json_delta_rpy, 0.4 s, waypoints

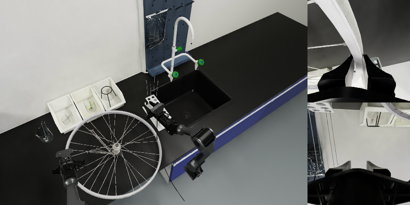R 425 -258 225, 99 11 2, -11 99 -1, 37. L 377 304 133, 61 7 -79, 13 97 19, 14. Camera -236 142 1235, 51 -34 -79, -56 -83 0

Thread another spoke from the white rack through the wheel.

{"right": {"position": {"x": 30.1, "y": -64.1, "z": -8.7}, "rotation": {"roll": 0.7, "pitch": -0.1, "yaw": -8.5}, "grip": 0.42}, "left": {"position": {"x": 0.0, "y": -0.1, "z": 0.2}, "grip": 0.11}}
